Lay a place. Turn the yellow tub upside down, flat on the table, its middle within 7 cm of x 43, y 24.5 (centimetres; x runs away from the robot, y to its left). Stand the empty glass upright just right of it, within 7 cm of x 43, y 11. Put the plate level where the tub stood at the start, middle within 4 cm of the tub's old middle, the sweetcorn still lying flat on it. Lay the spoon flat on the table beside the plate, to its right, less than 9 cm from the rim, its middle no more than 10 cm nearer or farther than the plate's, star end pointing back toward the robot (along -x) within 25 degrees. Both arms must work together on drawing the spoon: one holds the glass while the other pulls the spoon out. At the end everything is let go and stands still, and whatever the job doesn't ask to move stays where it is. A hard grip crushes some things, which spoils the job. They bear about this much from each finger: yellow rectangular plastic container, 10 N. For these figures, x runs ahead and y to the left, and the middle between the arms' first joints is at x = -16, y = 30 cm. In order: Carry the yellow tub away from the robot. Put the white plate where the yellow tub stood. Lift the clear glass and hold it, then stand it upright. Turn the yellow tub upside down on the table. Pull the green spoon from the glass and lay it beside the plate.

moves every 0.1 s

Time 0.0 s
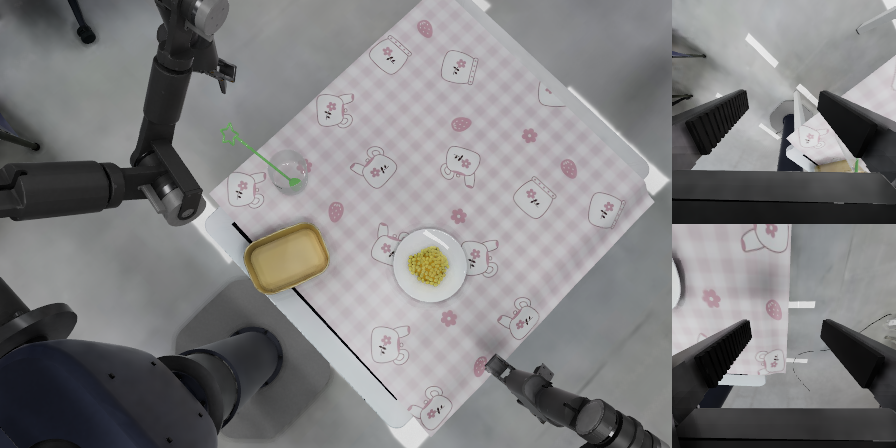C582 R584773212496600501571503429075e564740156 L436762357492600496599507492075e422737311

L504499501500503500500e501499500
R500498502 L517498501501511499500e502498501
R500497502 L535495501502522497500e505495502
R500498501 L550493498503533496500e507492503
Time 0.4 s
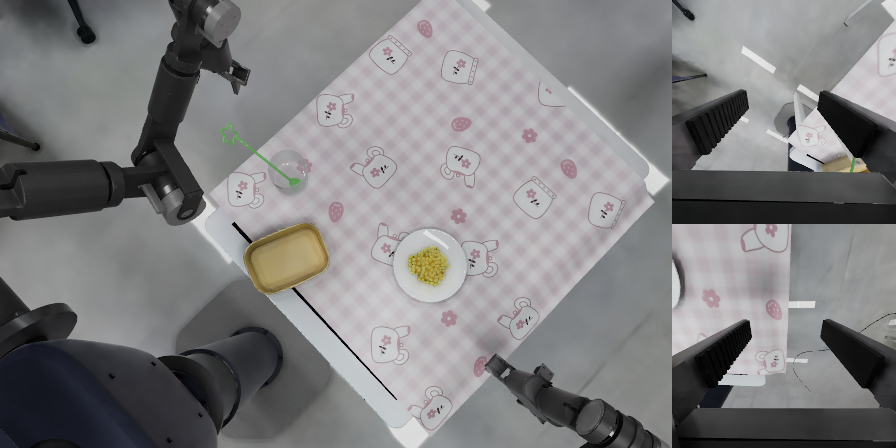C582 R584773212496600501571503429075e564740156 L446761358495600500595505469075e423735312

L564491492503542496500e509489504
L574491481503548497500e512487504
L579492467503553497500e513485504
L577495453502557499500e514484503
